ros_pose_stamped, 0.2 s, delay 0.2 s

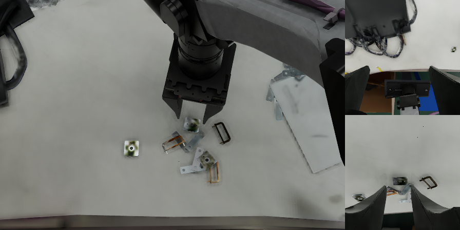R 256 -20 28, -1 1 -100, -21 -98 0, 35. L 270 305 307, 44 0 -90, 2 -100 1, 87. Camera 0 -2 703, 35 2 -94, 0 -100 -2
right_pose: {position: {x: 0.2563, y: -0.0196, z: 0.0281}, orientation: {x: -0.994, y: 0.107, z: 0.007, w: 0.002}}
right_gripper: {position: 0.0351}
left_pose: {position: {x: 0.2701, y: 0.3050, z: 0.3065}, orientation: {x: 0.974, y: 0.012, z: 0.227, w: 0.002}}
left_gripper: {position: 0.0870}

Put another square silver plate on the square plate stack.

right_pose: {position: {x: 0.2549, y: -0.0209, z: 0.0277}, orientation: {x: -0.996, y: 0.094, z: 0.005, w: -0.001}}
right_gripper: {position: 0.0346}
left_pose: {position: {x: 0.2701, y: 0.3050, z: 0.3066}, orientation: {x: 0.974, y: 0.012, z: 0.228, w: 0.002}}
